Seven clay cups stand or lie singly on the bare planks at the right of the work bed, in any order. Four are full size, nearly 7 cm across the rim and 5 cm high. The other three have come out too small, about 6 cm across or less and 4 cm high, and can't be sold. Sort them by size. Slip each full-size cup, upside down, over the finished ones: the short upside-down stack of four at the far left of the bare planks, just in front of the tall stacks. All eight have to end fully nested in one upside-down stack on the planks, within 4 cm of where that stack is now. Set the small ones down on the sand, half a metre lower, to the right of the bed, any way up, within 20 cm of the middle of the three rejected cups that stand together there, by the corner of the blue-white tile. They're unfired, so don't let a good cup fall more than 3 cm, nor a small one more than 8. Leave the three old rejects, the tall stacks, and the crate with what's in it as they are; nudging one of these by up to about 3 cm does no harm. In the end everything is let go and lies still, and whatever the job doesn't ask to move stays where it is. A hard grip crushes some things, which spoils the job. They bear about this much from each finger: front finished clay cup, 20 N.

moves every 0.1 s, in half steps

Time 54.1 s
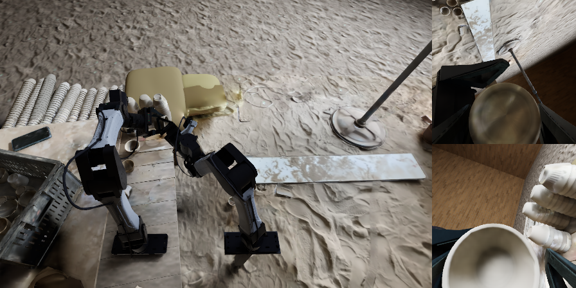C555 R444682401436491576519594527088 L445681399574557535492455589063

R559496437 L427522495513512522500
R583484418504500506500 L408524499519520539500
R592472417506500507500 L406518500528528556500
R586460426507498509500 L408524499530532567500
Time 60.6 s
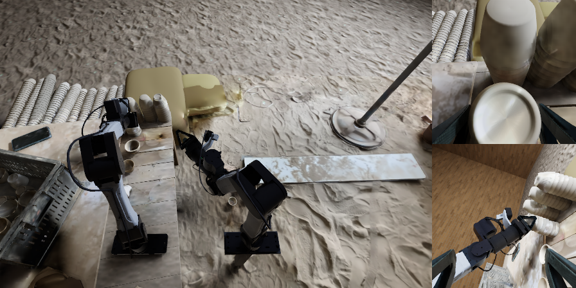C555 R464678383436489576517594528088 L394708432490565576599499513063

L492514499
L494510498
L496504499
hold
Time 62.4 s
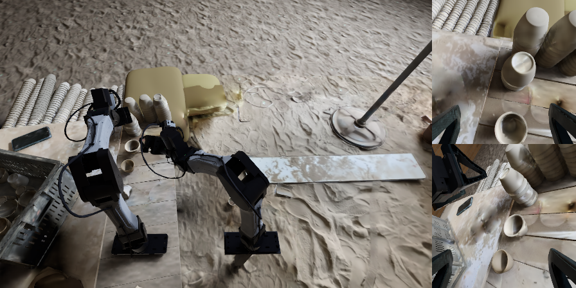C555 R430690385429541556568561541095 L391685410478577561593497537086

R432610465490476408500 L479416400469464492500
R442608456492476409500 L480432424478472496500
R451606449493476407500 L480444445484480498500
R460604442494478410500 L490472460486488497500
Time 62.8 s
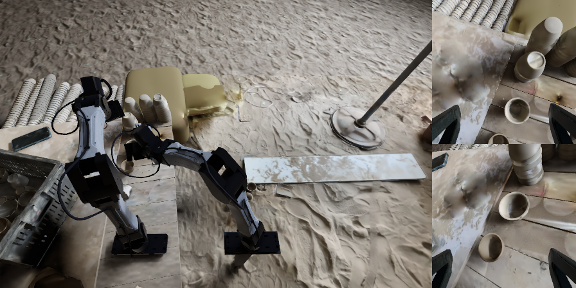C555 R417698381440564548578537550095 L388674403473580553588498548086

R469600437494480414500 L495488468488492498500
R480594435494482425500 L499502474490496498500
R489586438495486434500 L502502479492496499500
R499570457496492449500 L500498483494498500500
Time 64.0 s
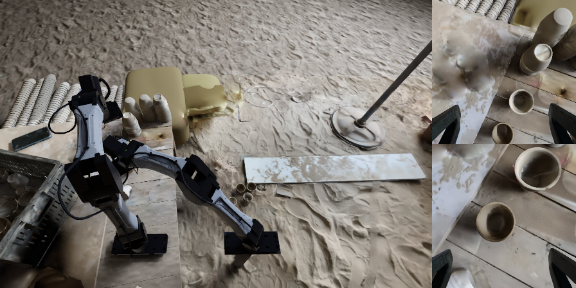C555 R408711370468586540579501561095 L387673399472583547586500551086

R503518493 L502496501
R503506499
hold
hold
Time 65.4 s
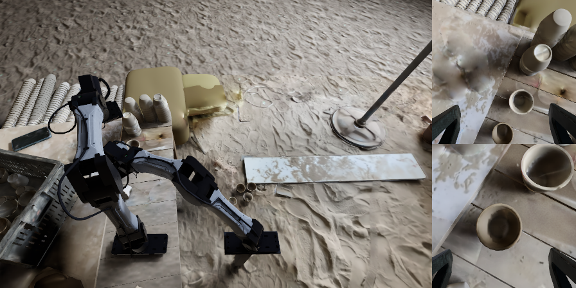C555 R405717371467584543579500561095 L387673399472583548586500551086

R470572544509502505500
R478562541
R478534530505500504495
R474508529506498507495
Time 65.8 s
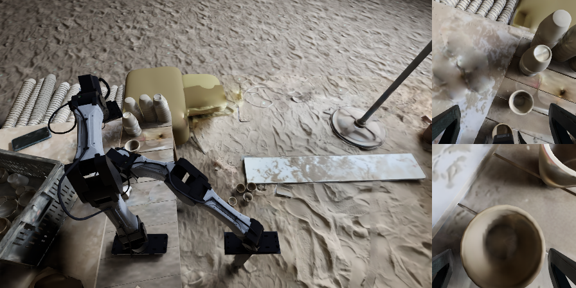C555 R401731373468584544579498561093 L387672399472583548586500551086

R478490524506498507495
R485486518504498506495
R494492515503500503495
R498496512503500503495
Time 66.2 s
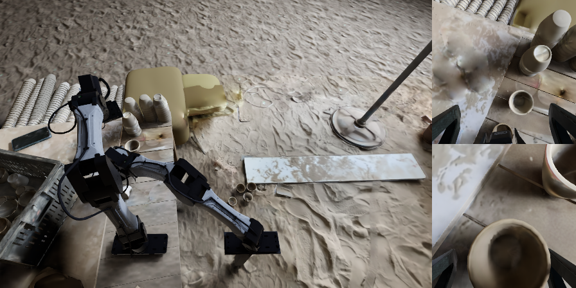C555 R399730374466583545579499561086 L387672399472583548586500551086

R498496512503500503495
R498496512502500501495
R500498511502500501495
R501498509502500501495
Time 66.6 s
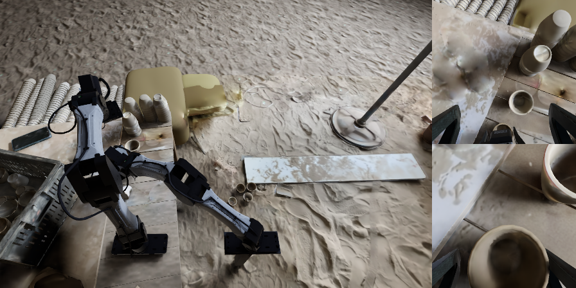C555 R399730376465582545579500561079 L387672399472583548586500551086

R502500505500500500495
R502500501500500500495
R501500498500500500495
R501500498500498500495
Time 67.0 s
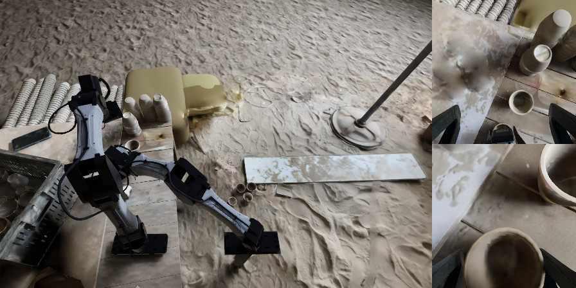C555 R399730376465582546579499561072 L387673399472583548586500551086

R501500498500500500495
R501502498500500500495
R501502496498500499495
R501502496498500499495
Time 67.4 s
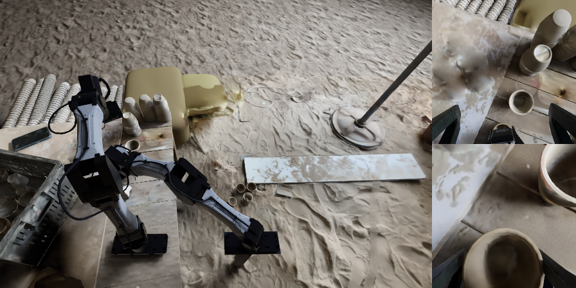C555 R399730376465582546579499562065 L387673399472583548586500551086

hold
hold
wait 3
R501500498500500500495
R501500498500500500495
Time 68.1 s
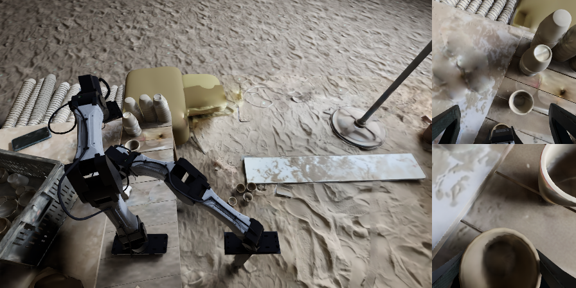C555 R399730376465582546579499562060 L387673399472583548586500551086

hold
hold
R498496499
R498496499
R498496499500500500495
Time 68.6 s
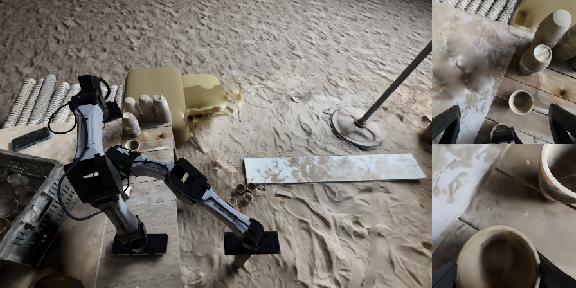C555 R400731376466582545579499562059 L387673399472583548586500551086

R497494501500500500495
R497494501
R497492501502500501508
R497494501
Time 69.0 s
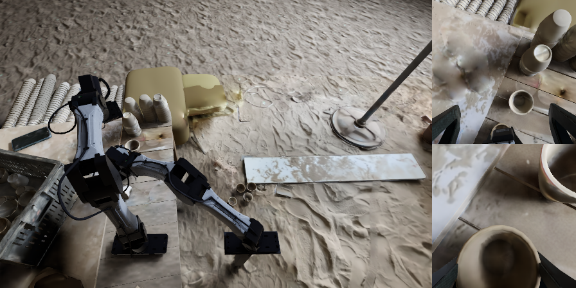C555 R400731376466582545579499562058 L387673399472583548586500551086

R497494501
R499494504
R499494504
R497494503
R497494503
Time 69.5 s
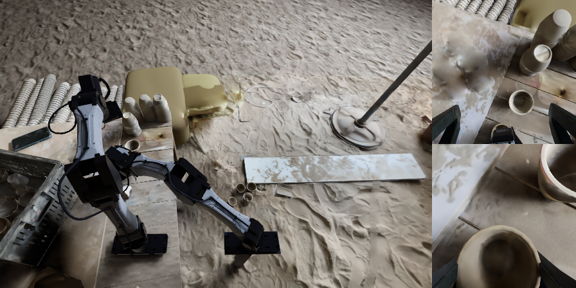C555 R400731376466583545579499562058 L387673399472583548586500551086

R497494503
R499496504
R499496504
R499498502
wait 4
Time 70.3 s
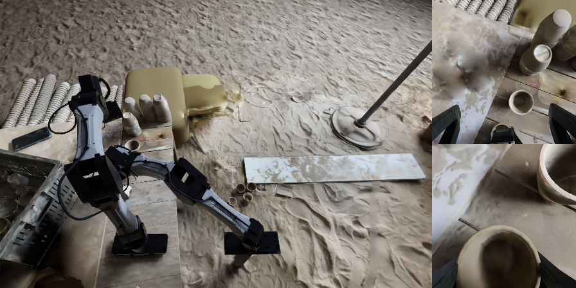C555 R400730376466582546579499561058 L387673399472583548586500551086

hold
hold
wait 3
R505482498496500499500
R508464495497500497500
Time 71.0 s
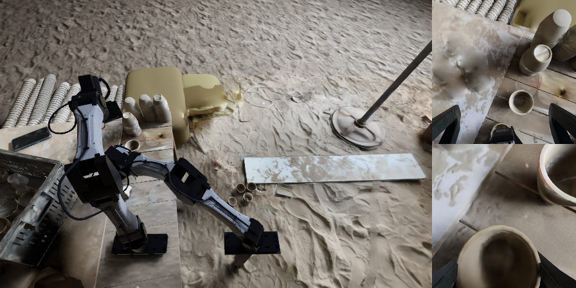C555 R400730376466582546579498561058 L387673399472583548586500551086

R509446499
R505424504499500502500
R522420510500502504500
R543426512502504505500
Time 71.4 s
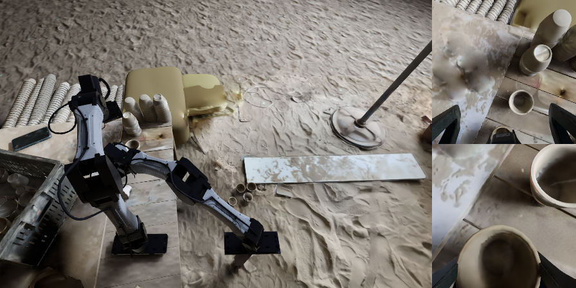C555 R401724376467583545579498561058 L387673399472583548586500551086

R588438510500508500500
R617450513501510498500
R643462512499510497500
R651464513499510497500
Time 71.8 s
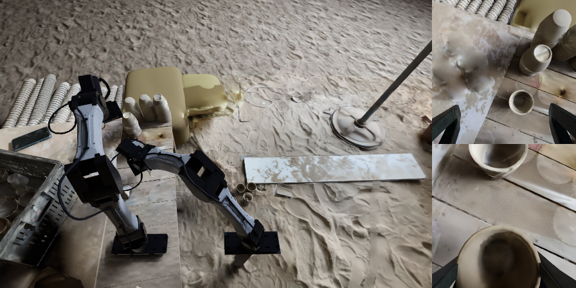C555 R423720376474585545583495556058 L387673399472583548586500551086

R653468514500510500500
R648472512500508500500
R645490508497506501500
R641506507497506501500
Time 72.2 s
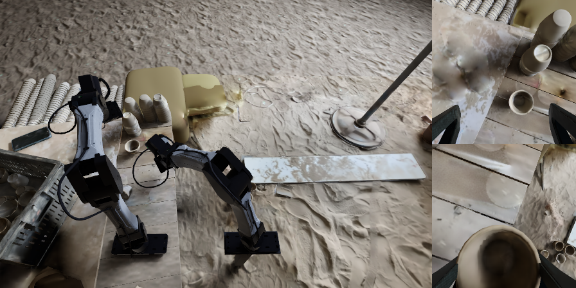C555 R451718378481586547587492549058 L387673399472583548586500551086

R638528508495506502500
R635544507495506502500
R625558509497504503500
R619566509499504504500
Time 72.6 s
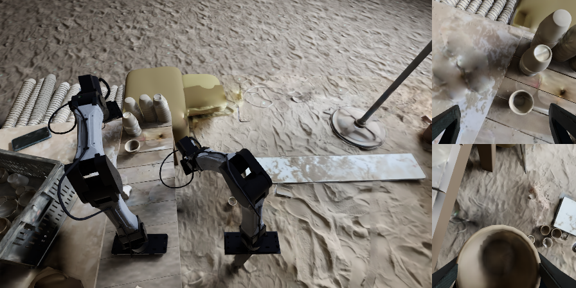C555 R477727378489589545591491541058 L387673399472583548586500551086

R611574513500502506500
R608578516500502506500
R602584520501502509500
R597592520503500508500
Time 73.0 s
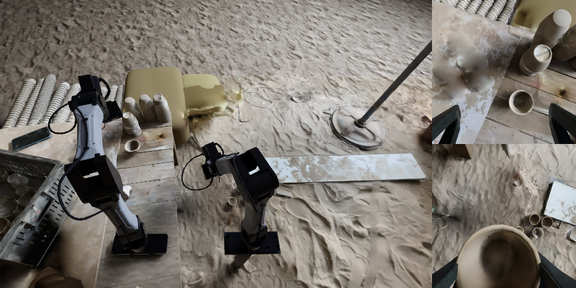C555 R499741379493590544594491533058 L387673399472583548586500551086

R595610515500500506500
R594618511498500506500
R592620512500500506500
R591620514502500507500
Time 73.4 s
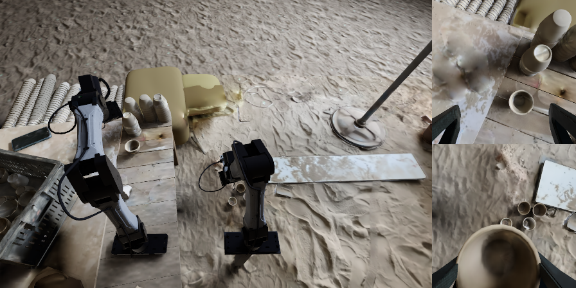C555 R519761379498592540596491526058 L387673399472583548586500551086

R588624510502500507500
R586624510501500509500
R585624513501498509500
R583624517503498510500
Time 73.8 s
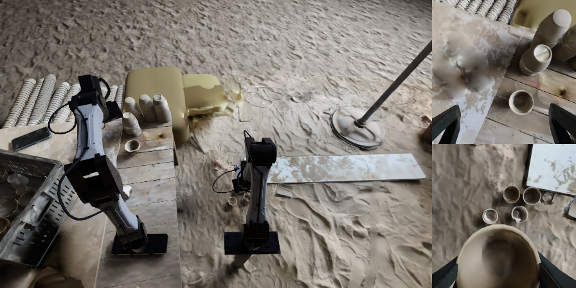C555 R535780378500593536598492520058 L387673399472583548586500551086

R583626513503498510500
R581632501500500511500
R578634491498500512500
R576636486495500513500
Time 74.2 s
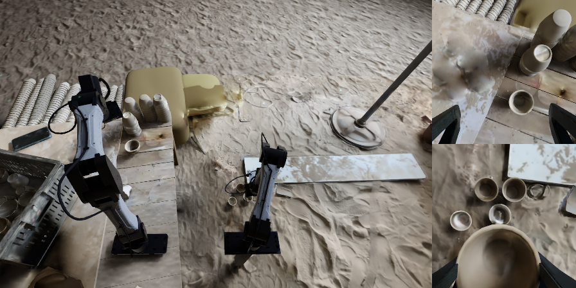C555 R555803380502593537599493512058 L387673399472583548586500551086

R572636485495500513500
R569640482494502515500
R555634474494502517500
R542626469491500518500
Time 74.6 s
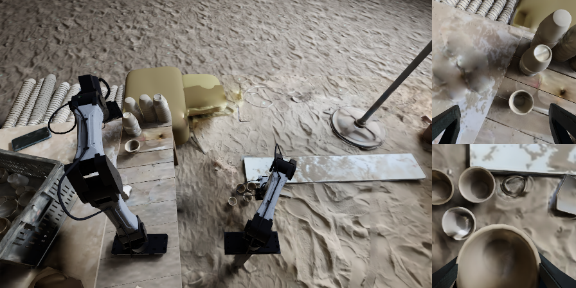C555 R573823383505592539600492505058 L387673399472583548586500551086

R515608465491498518500
R498594467491496518500
R474590468491494518500
R460596470491492518500
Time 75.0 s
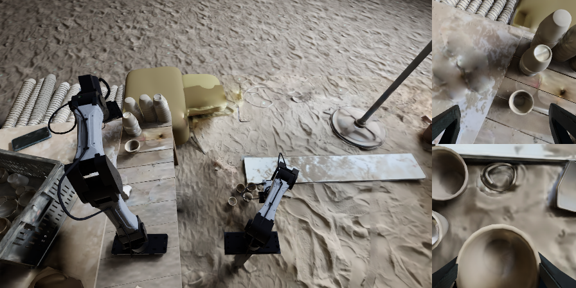C555 R579836383506592538600493503058 L387673399472583548586500551086

R455588468493492519500
R454576463491494518500
R456558464494494517500
R461546472494494515500
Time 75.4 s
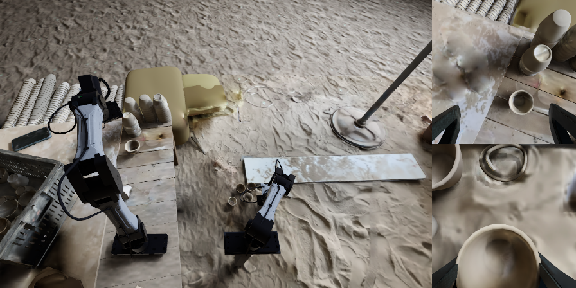C555 R578845382504593538600494504058 L387673399472583548586500551086

R464534476496494516500
R464526476494494515500
R463522473494494515500
R461522472494496515500
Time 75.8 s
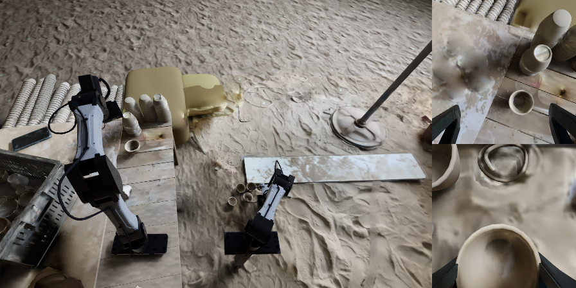C555 R579846383504592538600494504058 L387673399472583548586500551086

R461522472494496515500
R464522471494496515500
R468518473495496513500
R476512480496498509500
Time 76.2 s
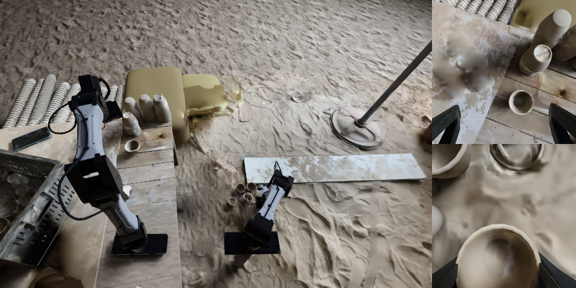C555 R575849380500593536600498505058 L387673399472583548586500551086

R486504492498498506500
R496500499
hold
hold
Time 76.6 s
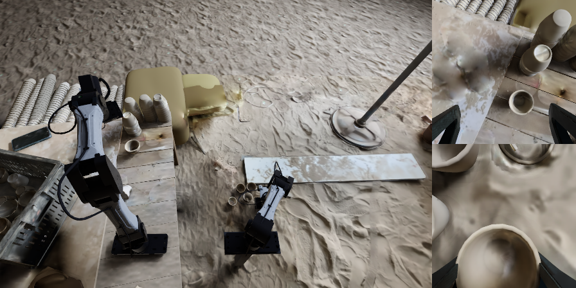C555 R574849379497594535600501506058 L387673399472583548586500551086

hold
hold
R501498503501500498527 L500482494496500499500
R501498503501500498527 L502464488493500497500
R507482498503500499515 L504438491494500498500
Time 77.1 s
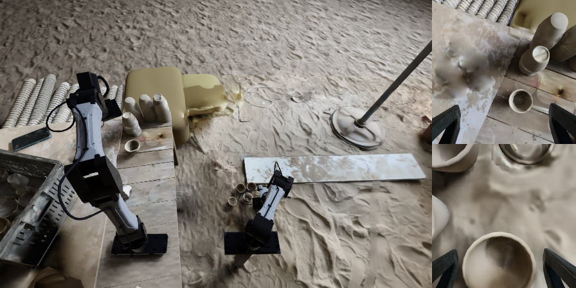C555 R574849379497594535600501506084 L387667399471582549586499551086

R513466494 L502432494494500498500
R512442496 L501454496493500497500
R522416515508500495500 L501474498493500497500
R510386540516494493500 L501502496489500496500
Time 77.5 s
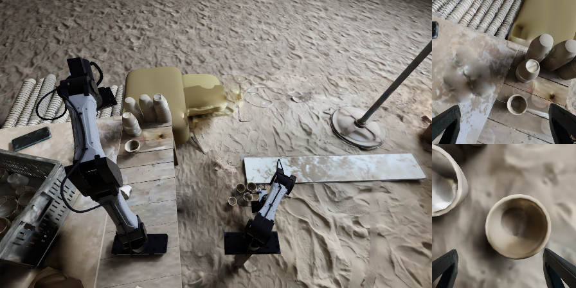C555 R570845371494595530600504506084 L387656400470580552586499551086

R493368553519488495500 L501514496489500496500
R469350552520484497500 L501520498491500496500
R451340550520480499500 L500518500493500497500
R438336545519478501500 L499516502494500498500
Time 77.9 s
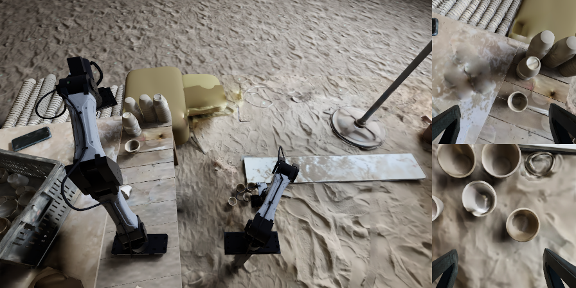C555 R564821373491593535599504514084 L387656399471582550586499551086

R435336541516478502500 L499514502
R434340539516480502500 L499508502
R426344536516482504500
R417350532513482505500
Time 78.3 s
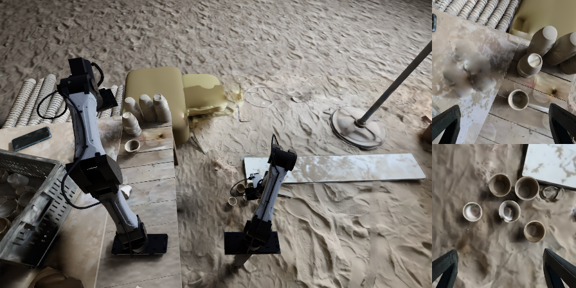C555 R552796376485591538596504527084 L387658399472583548586500551086

R410356528510484506500 L499496502
R400364520507484509500
R395368516505486508500
R389374511503486510514
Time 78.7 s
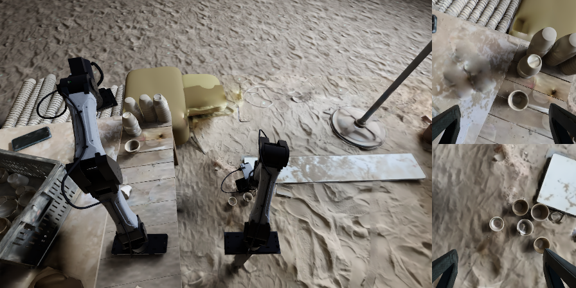C555 R536774380478588541592504539087 L387657399472583548586500551086

R386378506501488509514
R385384503500488506508
R384390501500490506500
R385396499499490504500
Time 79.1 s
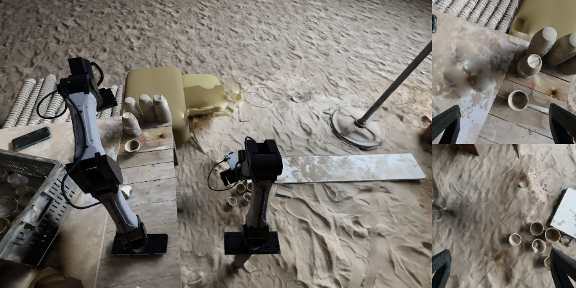C555 R515754382469585542585506552098 L387658400472583548586500551086

R389398500499492504500
R387396510499492502500
R386390518504492501500
R381392521506490500500
